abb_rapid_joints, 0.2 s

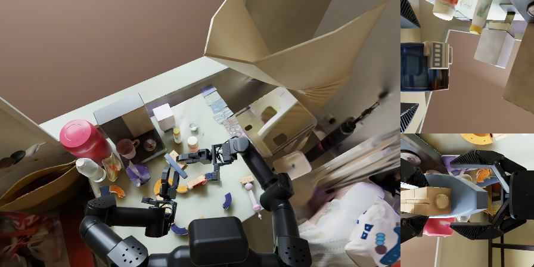R joints -57 -11 54 -46 69 -63 -8, 466 145 277, -1 96 -29, -3 29 96, 33. L joints -58 51 -117 -118 -158 -42 -83, 441 180 255, 99 -14 7, -2 29 96, 100. Camera 64 28 1450, 42 1 -91, 0 -100 -1
T_ROB_R: MoveAbsJ [-56.5,-11.1,53.6,-46.0,68.7,-63.4,-7.9], vmax, fine, tool0;
T_ROB_R: g_MoveTo 33.2;
T_ROB_L: MoveAbsJ [-57.6,51.5,-116.8,-118.5,-157.7,-42.4,-83.0], vmax, fine, tool0;
T_ROB_L: g_MoveTo 100.0;

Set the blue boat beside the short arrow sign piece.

T_ROB_R: MoveAbsJ [-57.3,-11.6,56.1,-46.2,66.5,-62.3,-8.4], vmax, fine, tool0;
T_ROB_R: g_MoveTo 0.0;
T_ROB_L: MoveAbsJ [-58.0,51.0,-116.3,-117.7,-157.6,-42.0,-82.4], vmax, fine, tool0;
T_ROB_L: g_MoveTo 99.9;
